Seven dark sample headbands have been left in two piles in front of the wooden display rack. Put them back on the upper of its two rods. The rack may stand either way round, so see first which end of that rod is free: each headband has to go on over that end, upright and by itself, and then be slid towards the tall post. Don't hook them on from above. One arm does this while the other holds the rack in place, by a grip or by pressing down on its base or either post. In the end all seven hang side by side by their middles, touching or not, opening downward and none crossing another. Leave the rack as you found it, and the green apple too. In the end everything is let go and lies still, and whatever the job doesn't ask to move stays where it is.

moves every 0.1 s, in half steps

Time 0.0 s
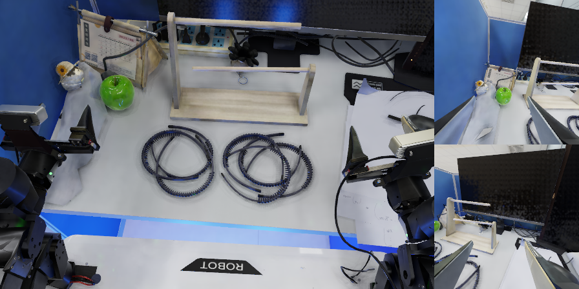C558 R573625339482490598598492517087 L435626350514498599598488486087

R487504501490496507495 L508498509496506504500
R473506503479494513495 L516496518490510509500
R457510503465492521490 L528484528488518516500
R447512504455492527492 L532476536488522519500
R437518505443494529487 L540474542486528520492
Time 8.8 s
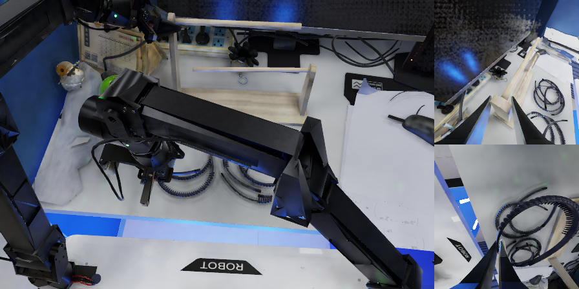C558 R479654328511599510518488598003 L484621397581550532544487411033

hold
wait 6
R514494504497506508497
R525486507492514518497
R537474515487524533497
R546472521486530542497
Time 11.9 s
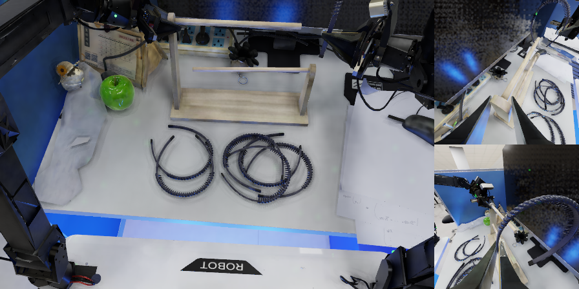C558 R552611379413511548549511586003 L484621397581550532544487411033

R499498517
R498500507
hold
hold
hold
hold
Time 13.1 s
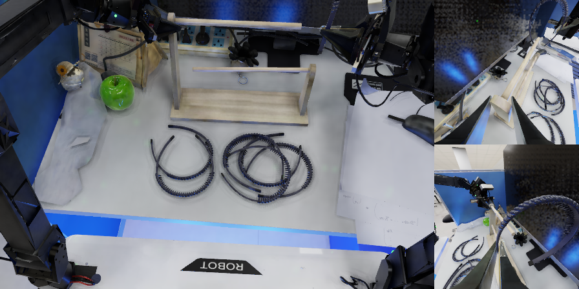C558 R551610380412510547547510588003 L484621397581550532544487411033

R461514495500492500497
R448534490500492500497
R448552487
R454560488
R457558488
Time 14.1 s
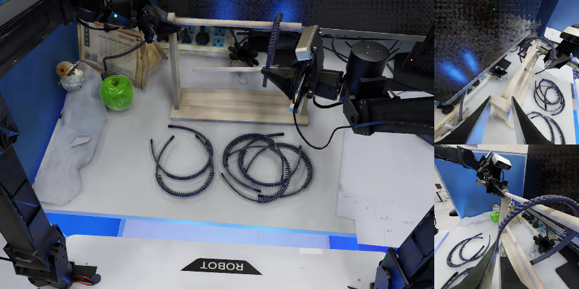C558 R524631375407509537537506593003 L484621397581550532544487411033

R397508514510498496497
R391500517510500496497
R393506518509504498497
R394506517506504497497
R399504516506504497497
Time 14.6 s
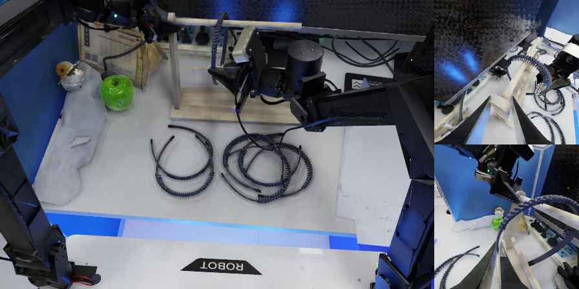C558 R497632377407509535535499594003 L484621397581550532544487411033

R420506515506504497497
R438512512504504499497
R461514513506506497497
R472512511509506498497
R488504508507504499497
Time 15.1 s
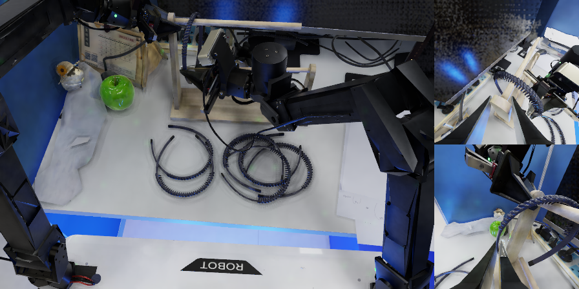C558 R484635379407509536535494593003 L484621397581550532544487411033

R497500505
hold
hold
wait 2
R501500501500502500514
R501502501500502500511
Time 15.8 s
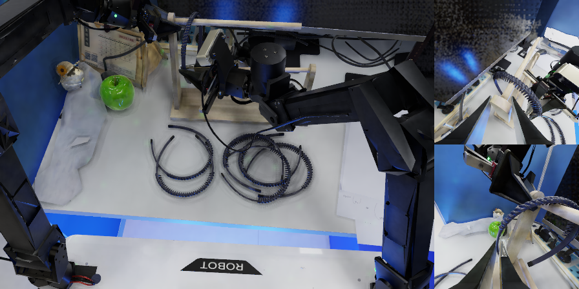C558 R484635380407509537536493593009 L484621397581550532544487411033

R519500491500502500508
R536498484
R538490450
R533480422
R519484395506496495500
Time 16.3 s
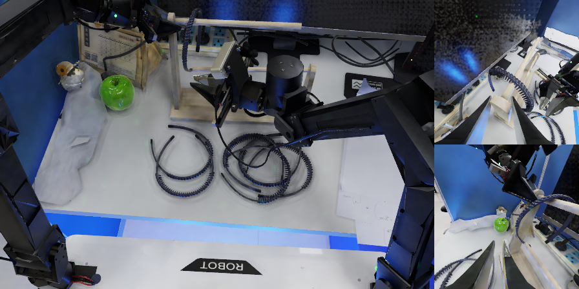C558 R491634369408510537537493593013 L484621397580550532544487411033

R513490389509498486500
R511508410516498467500
R512526438518498451500
R515544463522498437500
R514554471522494432500
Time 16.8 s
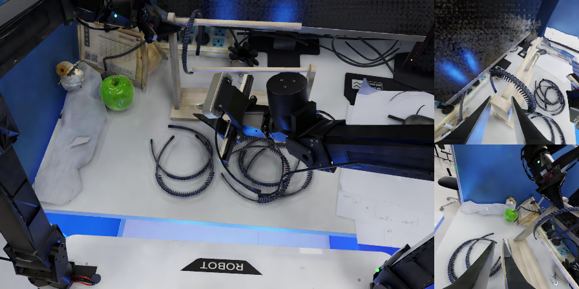C558 R493636352413531538528469591013 L484621397580550532544487411033

R514552477525484429500
R517550477525476426500
R517550474525468424500
R519550470524460422500
R520556469523450418500
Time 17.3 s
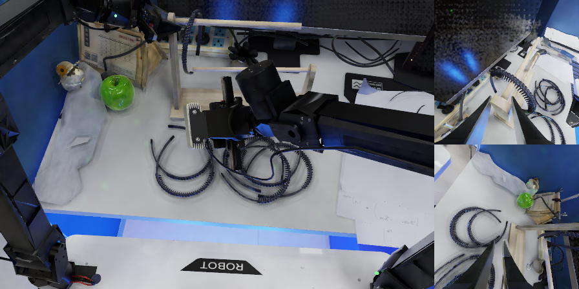C558 R495644348433568531483446582013 L484621397580550532544487411033

R524558467520442415500
R526558466515432414500
R526554466512426414500
R529552466506422420500
R530546465501422426500
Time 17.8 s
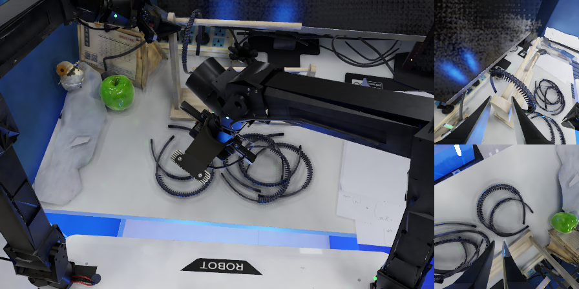C558 R497654343468593517423464552013 L484621397580550532544487411033

R530538470496432439500
R527530473494442449500
R521520478493460466500
R519512483494474476500
R516506488495488486500
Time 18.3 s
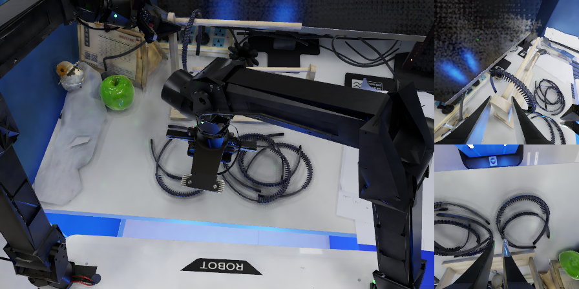C558 R499660340495599509401494516013 L484621397580550532544487411033

R513504488496494490500
R512502489496498493500
R510502491496498496500
R510502491496500496500
R510502491496500496500
